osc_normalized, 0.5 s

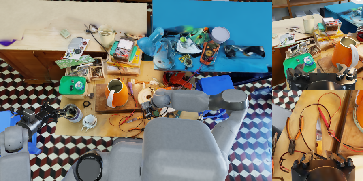R 324 21 41, -13 29 -95, 90 44 1, 33. L 295 453 325, 75 -30 -60, -37 -93 0, 88. Camera 16 59 1258, 37 1 -93, 8 -100 2

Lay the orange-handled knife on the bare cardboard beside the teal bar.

[-0.018, 0.035, -0.145, 0.003, -0.003, -0.003, 0.32, 0.000, 0.000, 0.000, 0.000, 0.000, 0.000, -1.00]
